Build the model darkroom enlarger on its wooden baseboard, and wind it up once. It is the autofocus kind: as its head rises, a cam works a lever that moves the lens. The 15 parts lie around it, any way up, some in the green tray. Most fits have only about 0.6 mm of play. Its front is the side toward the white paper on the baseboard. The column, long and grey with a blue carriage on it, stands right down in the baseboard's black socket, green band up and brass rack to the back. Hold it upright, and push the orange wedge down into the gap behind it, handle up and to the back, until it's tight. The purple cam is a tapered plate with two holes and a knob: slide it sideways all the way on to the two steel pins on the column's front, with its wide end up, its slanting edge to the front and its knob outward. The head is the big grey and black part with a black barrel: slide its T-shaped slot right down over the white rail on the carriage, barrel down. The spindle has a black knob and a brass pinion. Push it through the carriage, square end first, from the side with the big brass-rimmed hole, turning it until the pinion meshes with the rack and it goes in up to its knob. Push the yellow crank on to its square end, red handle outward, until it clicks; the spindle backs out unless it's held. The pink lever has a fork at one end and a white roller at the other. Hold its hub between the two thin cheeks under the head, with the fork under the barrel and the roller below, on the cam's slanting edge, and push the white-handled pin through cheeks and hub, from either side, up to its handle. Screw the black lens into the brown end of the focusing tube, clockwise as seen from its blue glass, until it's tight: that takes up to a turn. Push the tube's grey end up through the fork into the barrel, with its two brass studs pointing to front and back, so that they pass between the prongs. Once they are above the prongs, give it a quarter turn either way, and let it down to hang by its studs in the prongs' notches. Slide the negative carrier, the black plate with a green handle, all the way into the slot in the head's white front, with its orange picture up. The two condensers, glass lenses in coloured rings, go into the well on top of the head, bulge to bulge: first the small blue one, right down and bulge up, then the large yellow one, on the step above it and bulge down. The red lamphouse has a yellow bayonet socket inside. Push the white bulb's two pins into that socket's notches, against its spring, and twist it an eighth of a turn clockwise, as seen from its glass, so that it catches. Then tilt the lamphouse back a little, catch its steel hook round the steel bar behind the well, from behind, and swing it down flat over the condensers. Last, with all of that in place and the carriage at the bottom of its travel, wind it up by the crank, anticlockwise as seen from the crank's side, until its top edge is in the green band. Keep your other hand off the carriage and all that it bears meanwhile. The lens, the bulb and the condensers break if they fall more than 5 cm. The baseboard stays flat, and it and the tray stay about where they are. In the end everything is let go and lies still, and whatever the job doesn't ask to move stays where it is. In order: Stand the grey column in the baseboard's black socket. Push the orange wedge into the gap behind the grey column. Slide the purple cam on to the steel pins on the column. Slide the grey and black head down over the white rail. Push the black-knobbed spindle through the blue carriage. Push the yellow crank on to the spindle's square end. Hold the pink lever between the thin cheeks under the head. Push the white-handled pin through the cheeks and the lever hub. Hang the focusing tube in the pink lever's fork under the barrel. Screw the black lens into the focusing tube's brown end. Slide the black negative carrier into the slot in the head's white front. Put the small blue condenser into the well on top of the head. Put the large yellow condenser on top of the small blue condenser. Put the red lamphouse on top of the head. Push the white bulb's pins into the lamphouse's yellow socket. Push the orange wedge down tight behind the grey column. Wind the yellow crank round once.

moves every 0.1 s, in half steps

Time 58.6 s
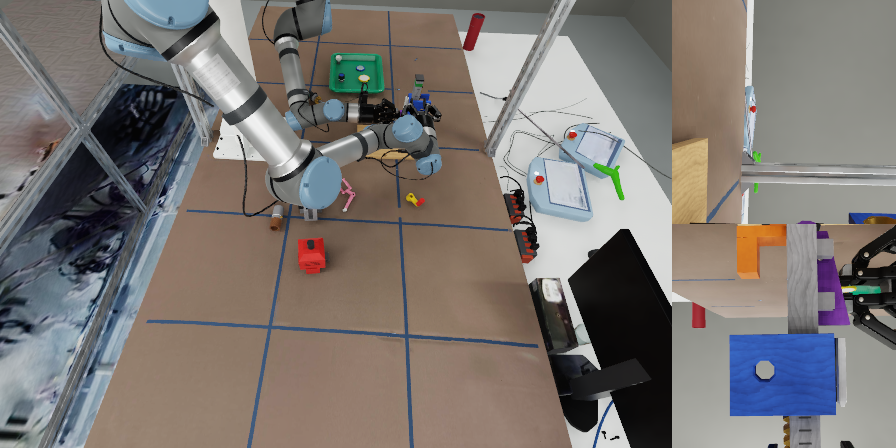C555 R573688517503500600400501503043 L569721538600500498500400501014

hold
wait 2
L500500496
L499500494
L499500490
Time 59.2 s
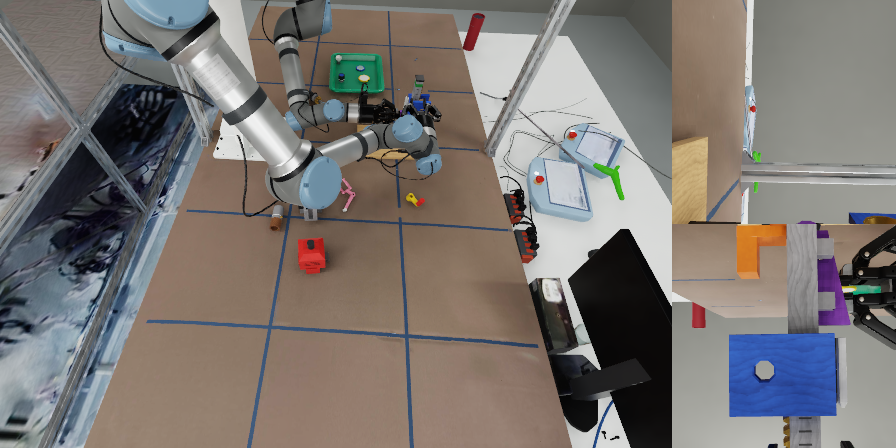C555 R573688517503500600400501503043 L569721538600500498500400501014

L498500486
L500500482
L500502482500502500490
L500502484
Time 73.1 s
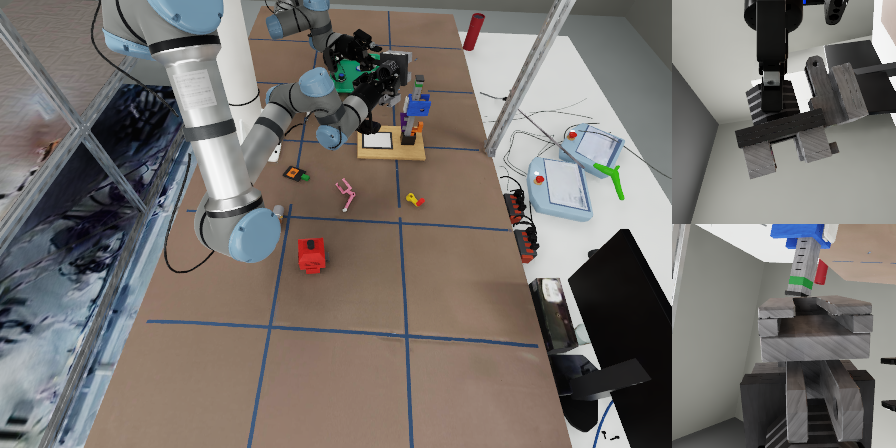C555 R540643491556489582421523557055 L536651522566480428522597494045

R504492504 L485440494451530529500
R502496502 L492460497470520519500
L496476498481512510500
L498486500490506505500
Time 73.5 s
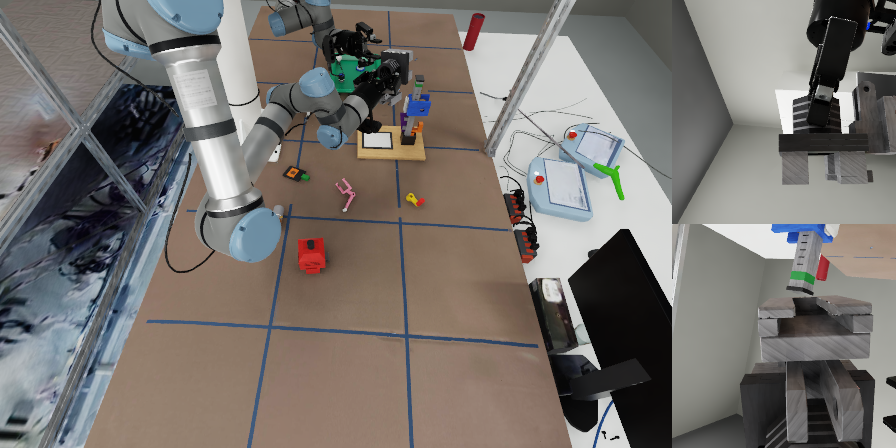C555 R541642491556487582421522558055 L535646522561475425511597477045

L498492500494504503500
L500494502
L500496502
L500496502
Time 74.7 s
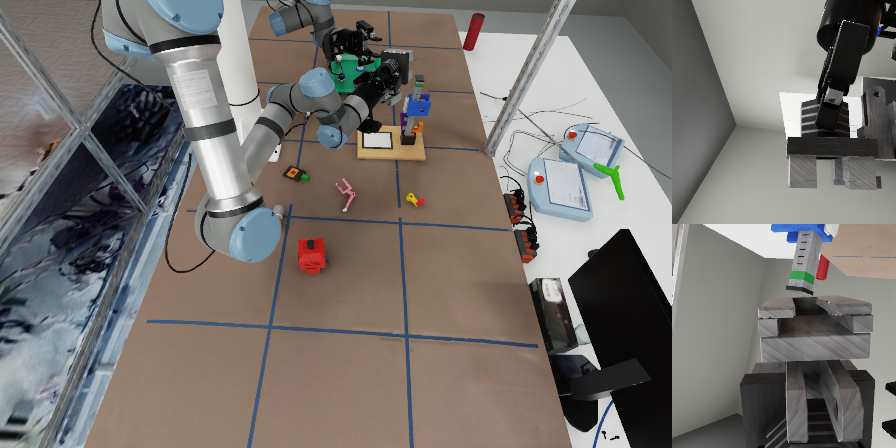C555 R541642491556487582421522558055 L535644522560473425510596474045

L505484433
L510482423
L513480420502500500500
L520482427
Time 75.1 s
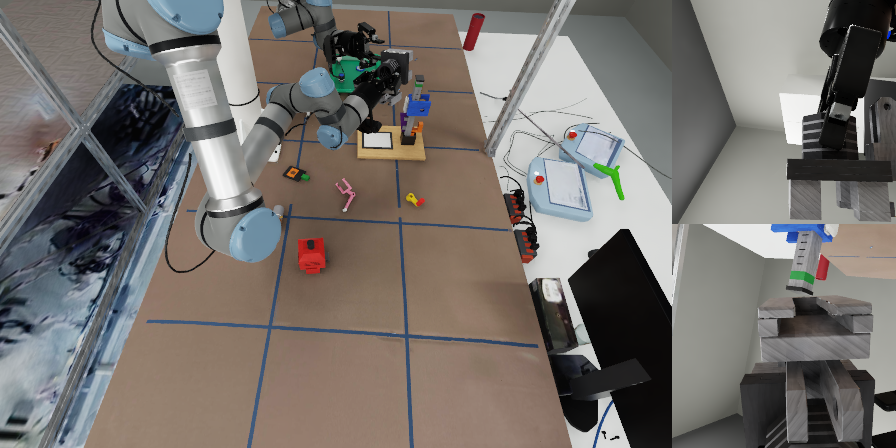C555 R540642491556487582421522558055 L536642513560474425510596475045

L525482437
L530484446
L533484450
L528488461
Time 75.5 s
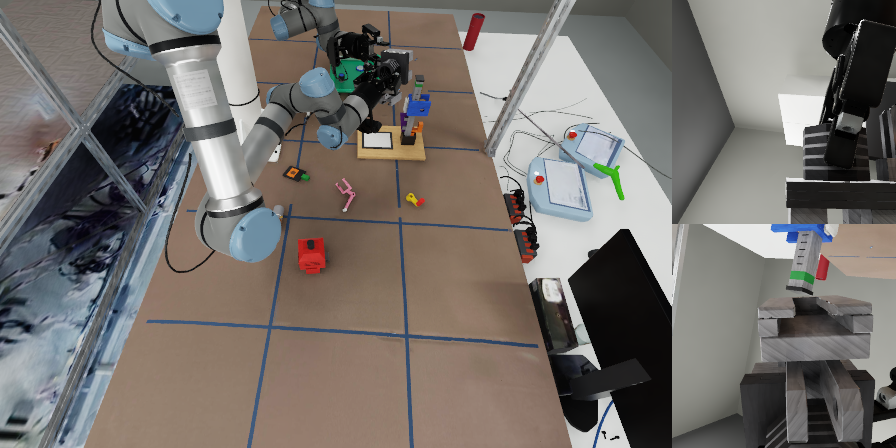C555 R540642491556487582421522558055 L539640506560474425511596475045

L523490469
L516494478
L511498487
L505500491
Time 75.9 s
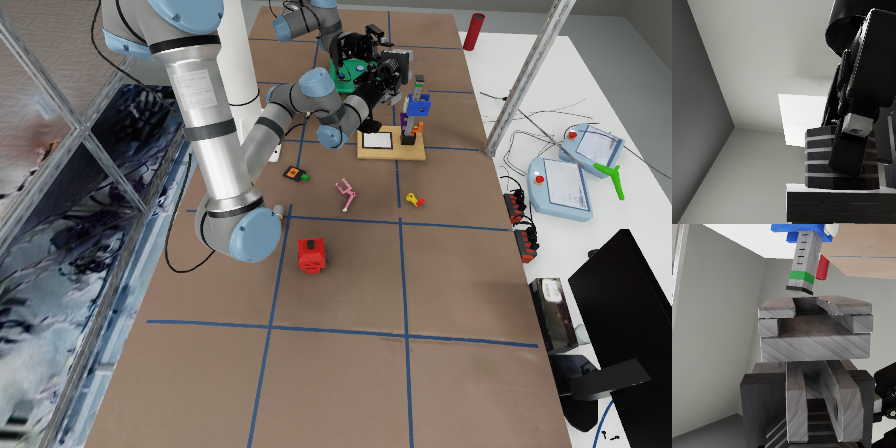C555 R540642491556487582421522558055 L541639503560474425511596475045

L504500496
hold
hold
L500502498500500500460
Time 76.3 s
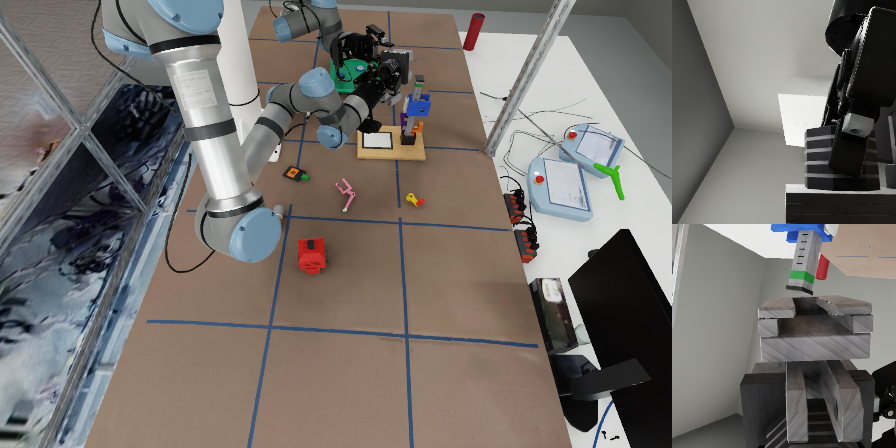C555 R540642491556487582421522558055 L542639503560474425511596475045

L500502498500500500460
L500502500500500500460
hold
L500500500500500500471
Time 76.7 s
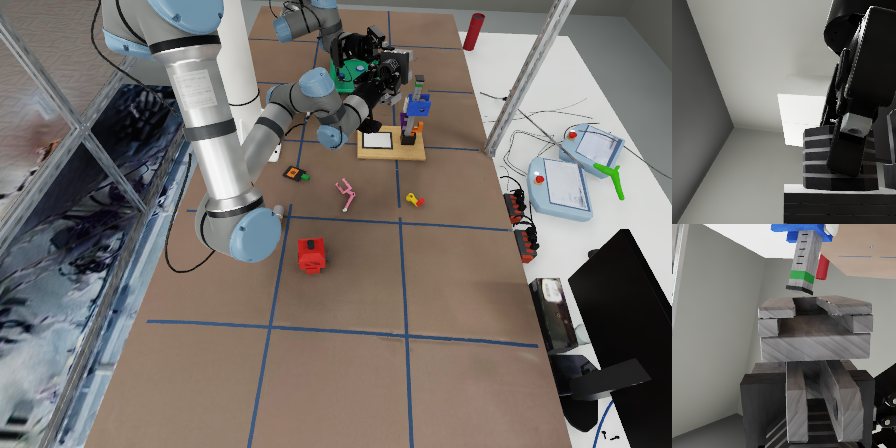C555 R540642491556487582421522558055 L542639503560474425510596475026

L500500500500500500474
L500500500500500500474
L498500500500500500474
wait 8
R498500498
R496500496
R496500496
R498500498
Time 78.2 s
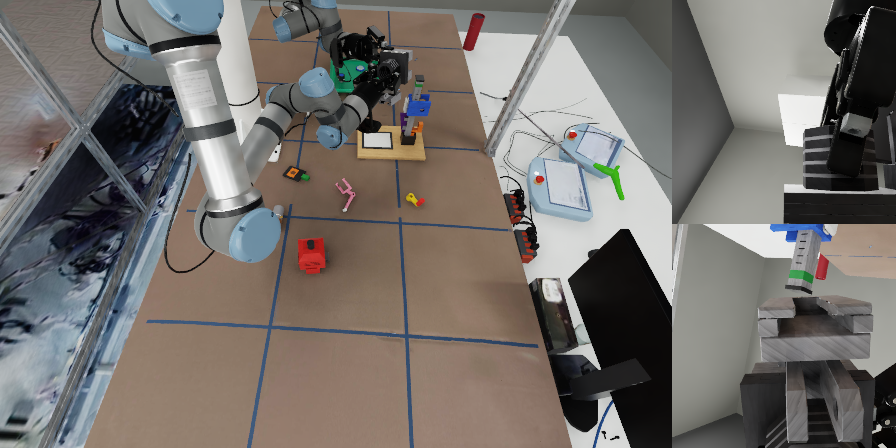C555 R540642491556487582421522558055 L541639503560474425510596475026

R498500498500500500517
R500500498500500500517
R500500498502500500517
R500500500502500500517
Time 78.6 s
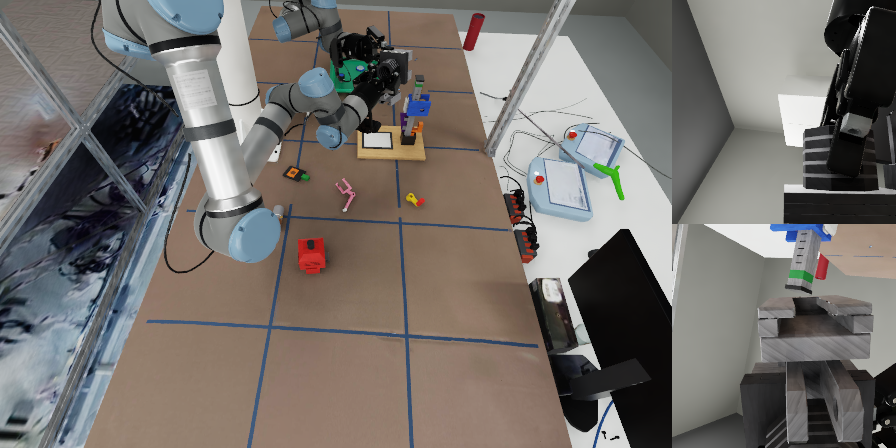C555 R540642491556487582421522558062 L541639503560474424510596475026

R500500500500500500517
hold
hold
hold
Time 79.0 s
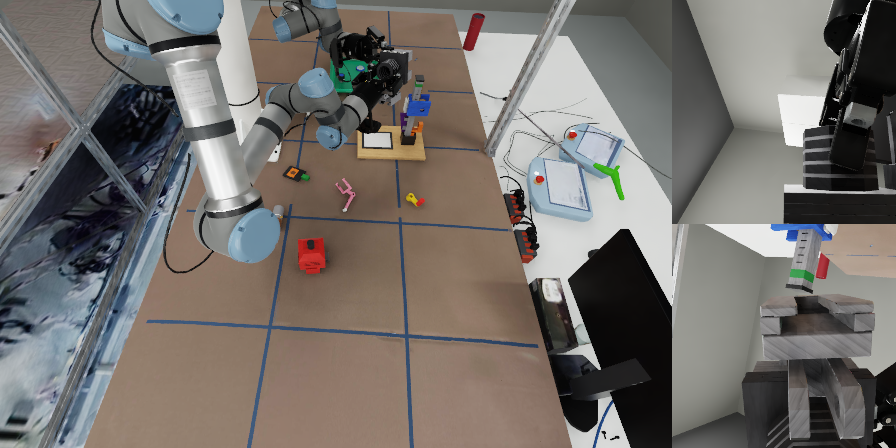C555 R540642490556487582421522558072 L541639503560474424510596475026

hold
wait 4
R495500492
R493502487
R481504470
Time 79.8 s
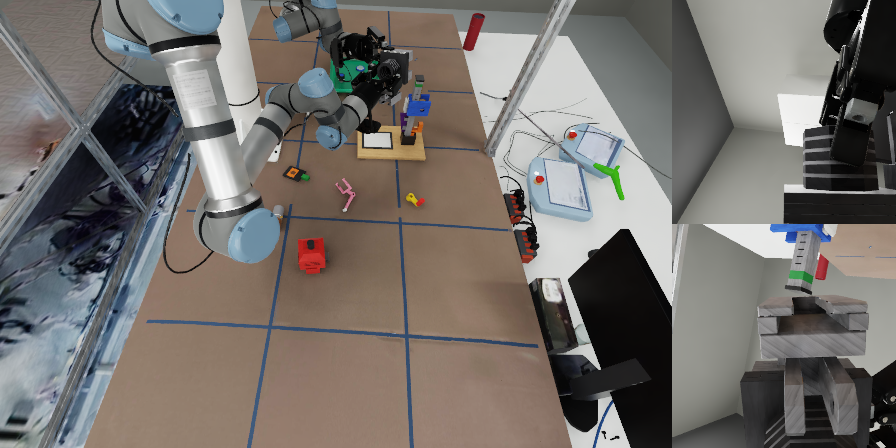C555 R540642490556487582421522558072 L542639503560474425510596475026

R471508457
R462510446
R457510438
R462508444
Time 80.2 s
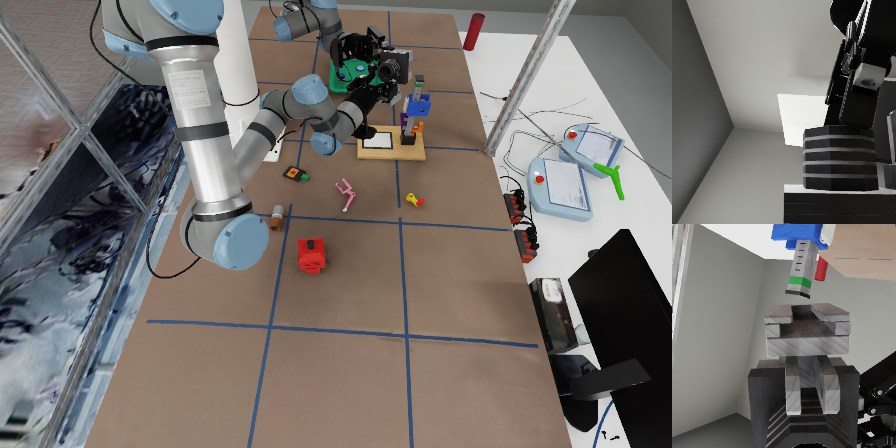C555 R536643484556487582421522558072 L542639503560474425510596475026

R467506453
R476504468
R486502479
R493502489
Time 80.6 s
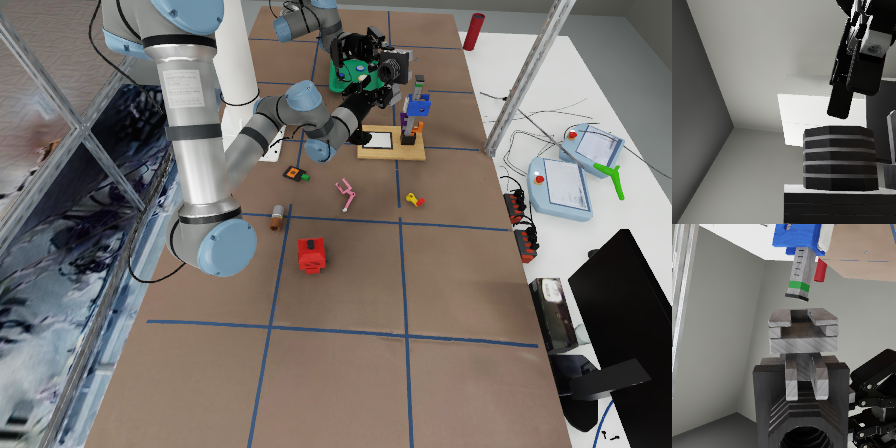C555 R533644480556487582421522558072 L542639503560474425510596475026

R495500494
R498500496
hold
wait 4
R496508498497500494500
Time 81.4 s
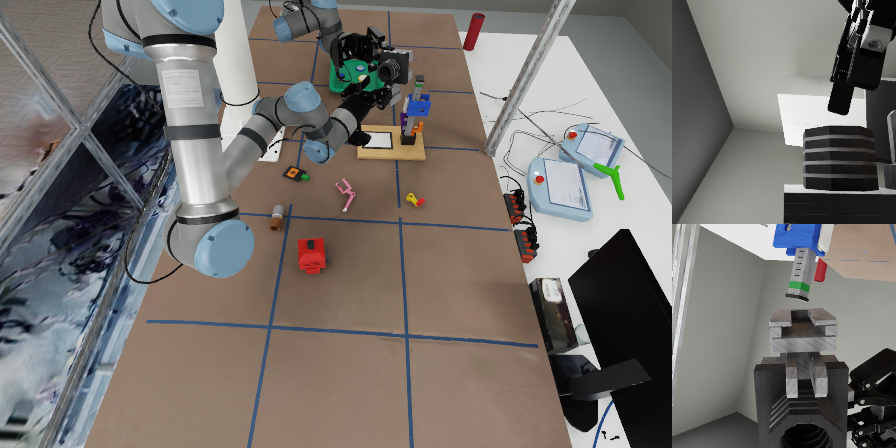C555 R532644479556487582421522558072 L542639503560474425510596475026

R489514495493502491500
R477536490482502480500
R466556486470504469500
R454580485455506455500
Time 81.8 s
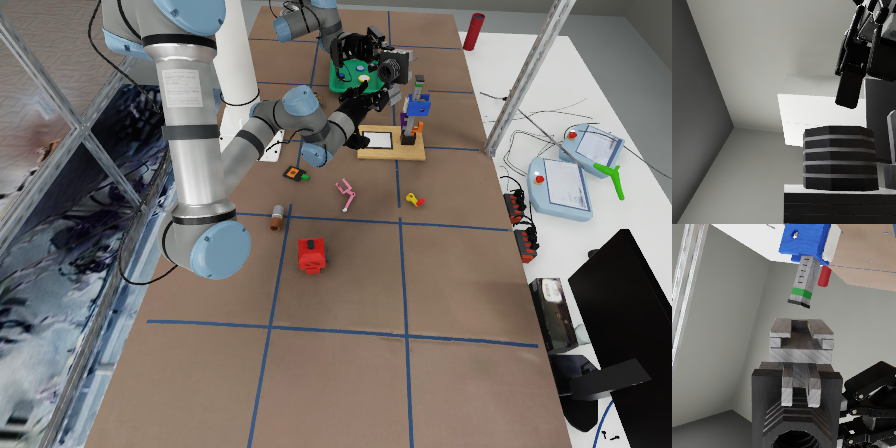C555 R530647478556488582424532557072 L542639503560474425510596475026

R444598486443506442500
R441616492432506429500
R437628499425504422500
R443638510421500416500 L498502502503502494490
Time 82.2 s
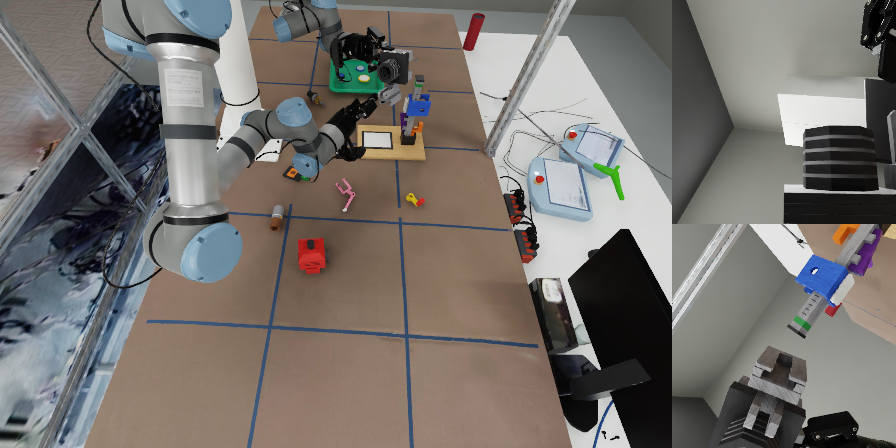C555 R523660477556495583439565546072 L541639503560474425511596475026

R448644522418498414500 L499504506507504489490
R457644535418496412500 L494514517517510472490
R465642546420494412500 L491520527526514457490
R473628551427492421500 L482534542539522435490
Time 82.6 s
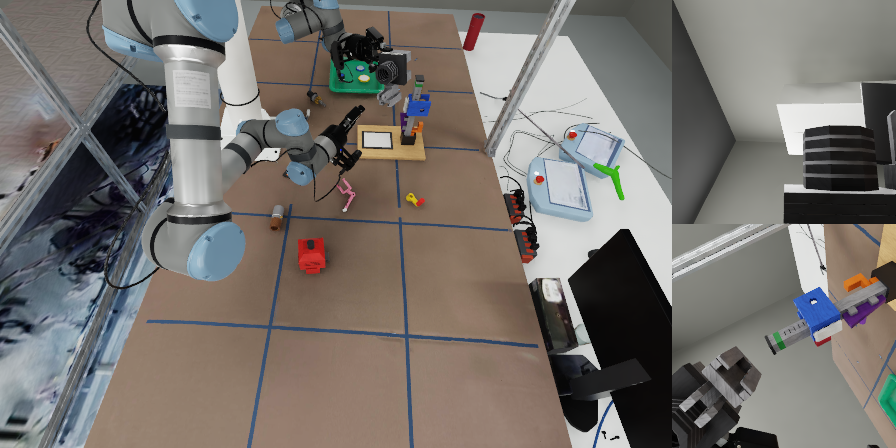C555 R517677481554503584467593518072 L541641504555473421519596481026

R482614554436490428500 L478544553549528418490
R489590547450492445500 L473556563560534405490
R494568539463492460500 L470566572565538394490
R497544526475496475500 L468576578569540390490
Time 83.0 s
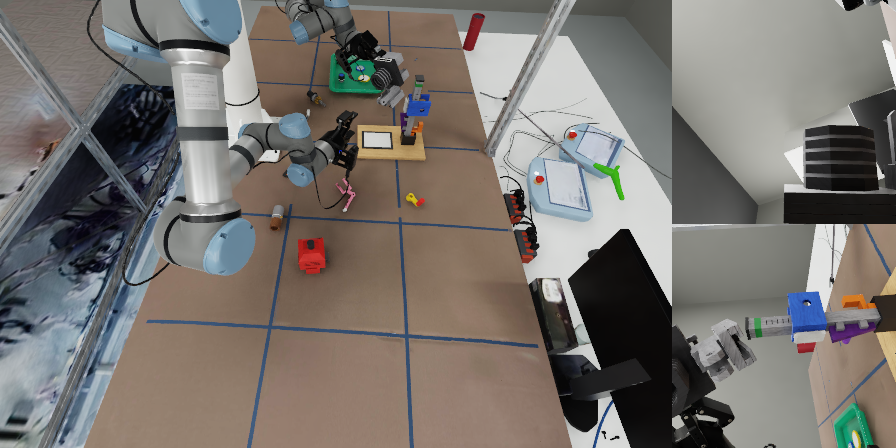C555 R516688487553509584492600495072 L537647511534477409552586498026

R500526516486498485500 L469582584570540386490
R499514510493498493500 L471590590570540386490
R501508506 L476594593570542386490
R500504504 L480594593569540390490
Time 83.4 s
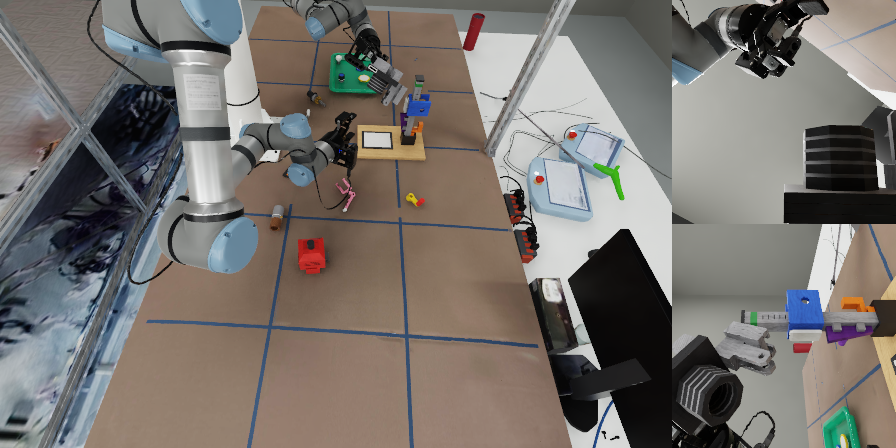C555 R515690488553510584496600491072 L533657520510495401586551506026

R500504502 L486594592567538394490
L493584581559534409490
L498572573550528422490
L510556551534522446490
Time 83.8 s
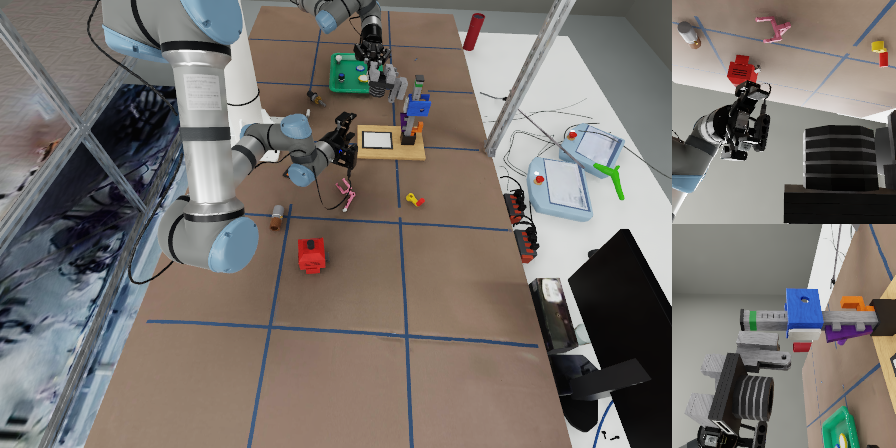C555 R515691488552510585497600491072 L532668530499519402599513501026

L518544536524514463490
L526534521514508478490
L533530510507504487490
L531522505503502494490
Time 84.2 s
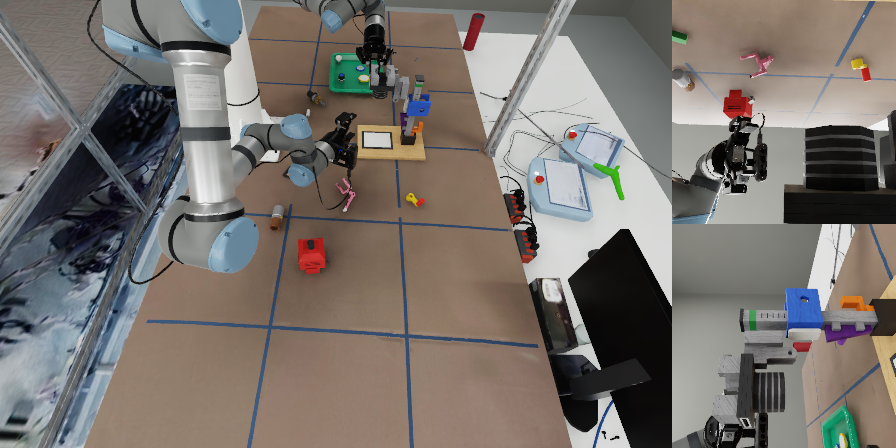C555 R515691488552510585497600491072 L534672533497526404600501497026

L528516501
L520510502
L514506500
L510502501
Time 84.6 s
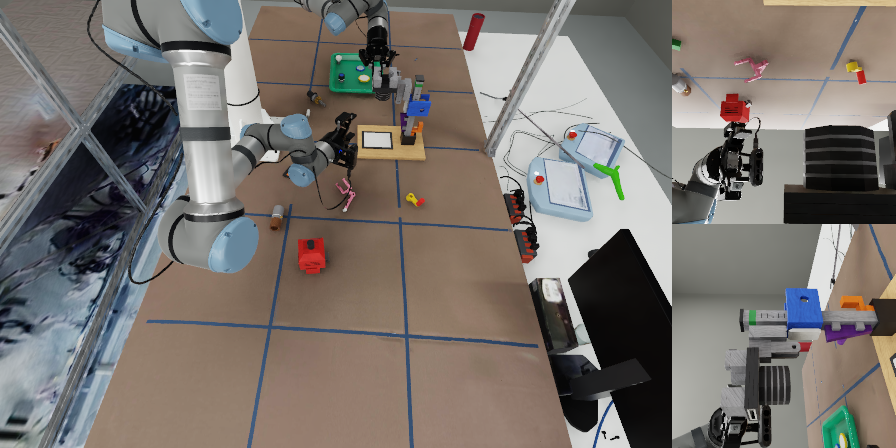C555 R515691488552510585496600491072 L536674534496527404600500496026

L506500501
L506498499
L504498500
hold
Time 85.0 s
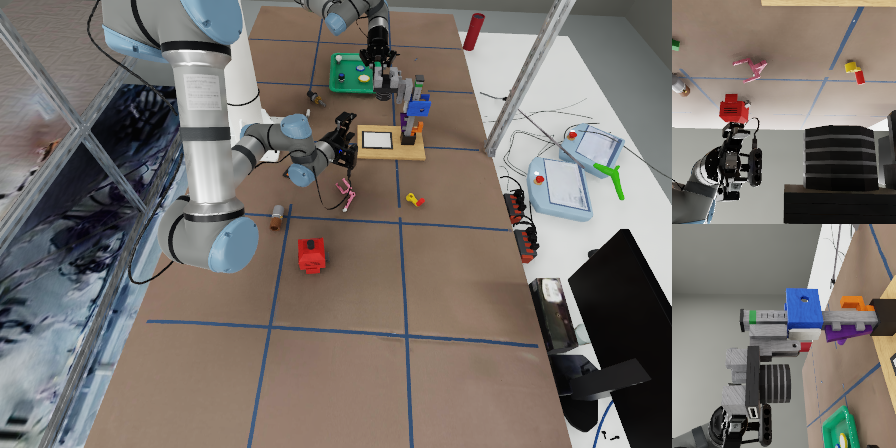C555 R515691488552510585496600491072 L537674534496527404600500496026

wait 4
L498504502
L498506502
L498508502
L500508502
L500512502
L498516500
L498518500
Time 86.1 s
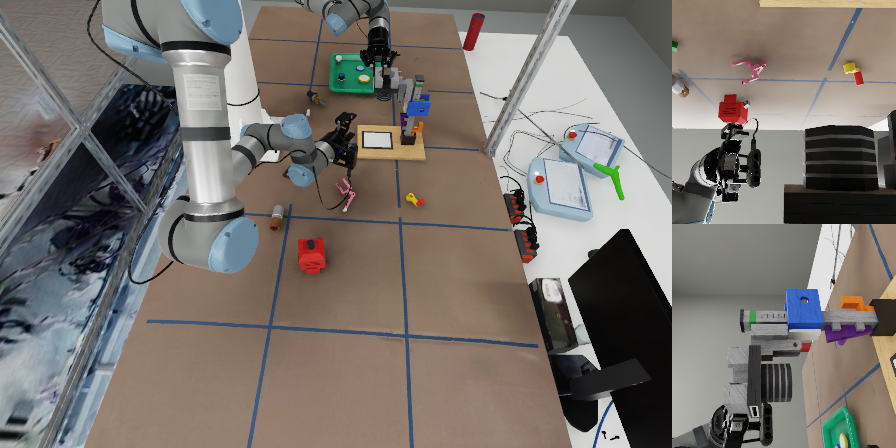C555 R516691488552510585496600491072 L537675534497527404600500496026

L498520500
L498518500
L498516500
L498514500
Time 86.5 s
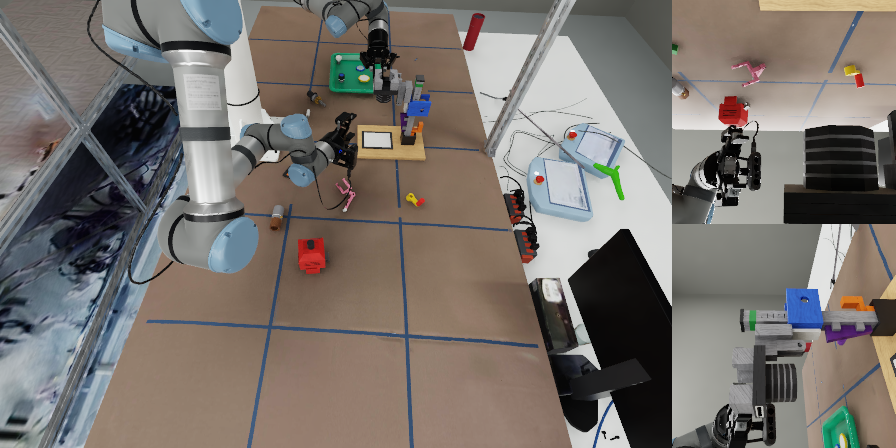C555 R516691488552510585496600491072 L537676534497527404600500496026

L498510500
L498506500
hold
hold
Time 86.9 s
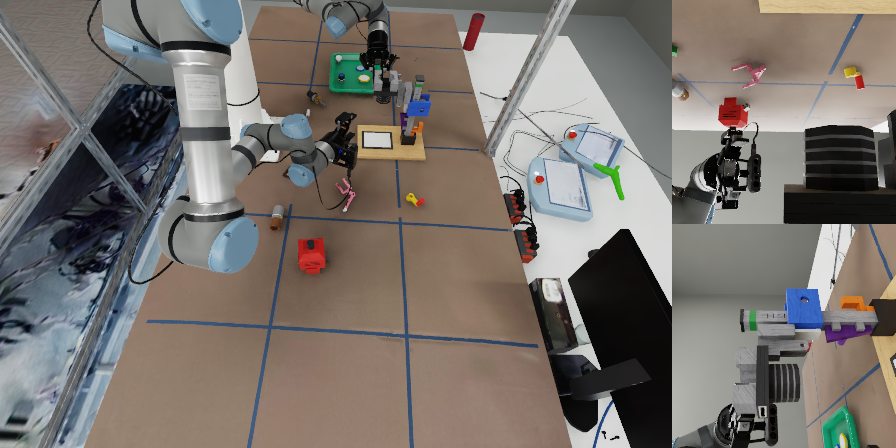C555 R515691488552510585496600491072 L537678534497527404600500496026

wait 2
L500504500
L500508500
L500522500
L500534500
L500544500
L500550500
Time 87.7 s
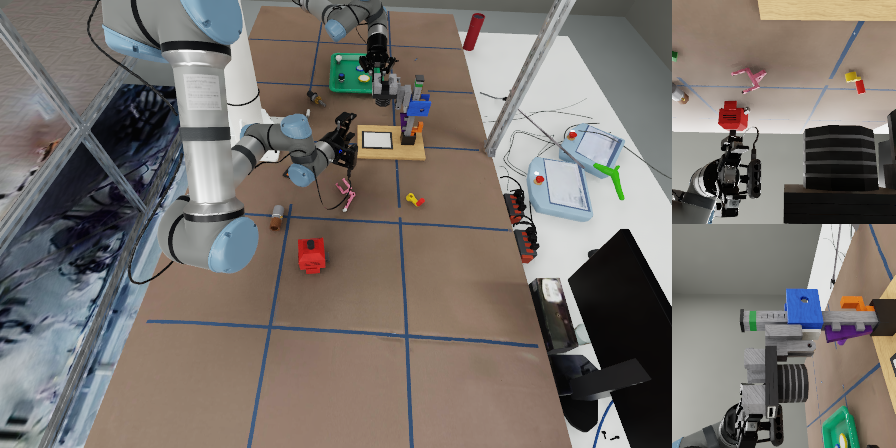C555 R515691488552510585496600491072 L537681534497527404600500496026

L500548500
L500544500
L500536500
L500530500
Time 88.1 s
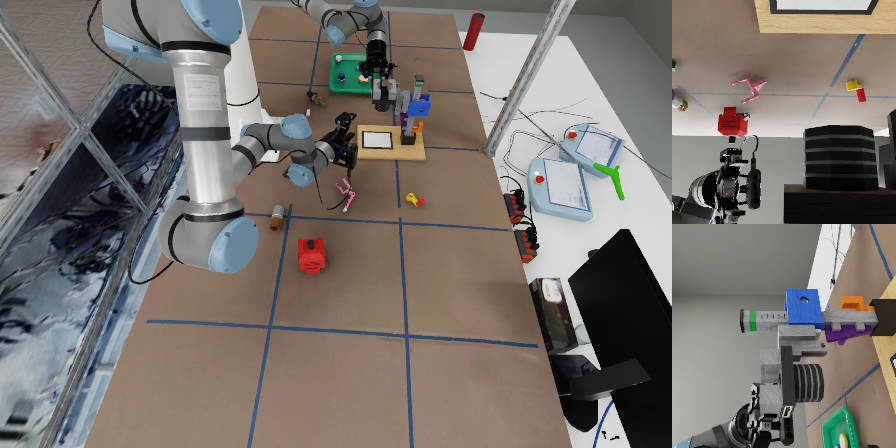C555 R515691488552510585496600491072 L537687534497527404600500496026

L502522500
L502516500
L502510500
L500504500
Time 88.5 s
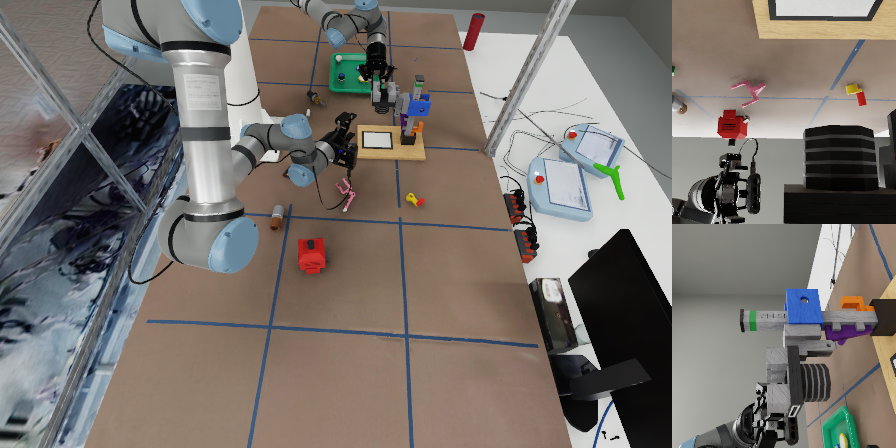C555 R515691488552510585496600491072 L537689534497526404600500496026

hold
hold
hold
L500502502502500502517
L500502502502500502517
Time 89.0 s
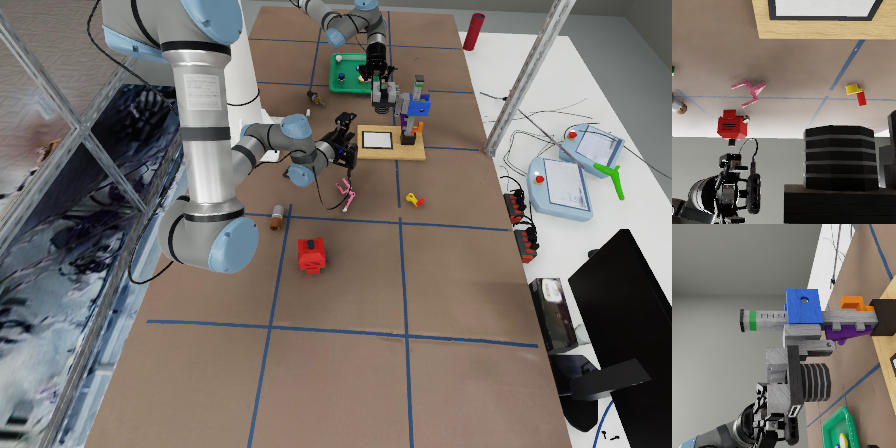C555 R515691488552510585496600491072 L537689534497526404600500496026

L500502500500500502517
L500500500500500500517
L502498498500500500511
L502496498
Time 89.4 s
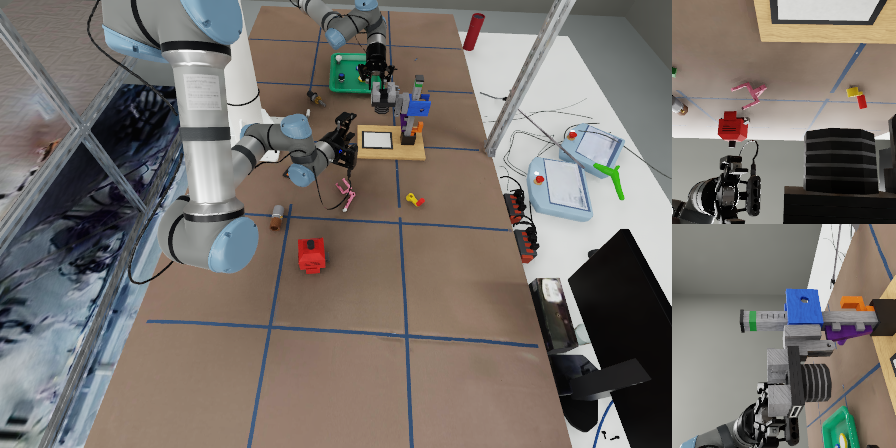C555 R515691488552510585496600491072 L537689534496527404600501496043

hold
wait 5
L499498508
L500496514498500498500
L500490534
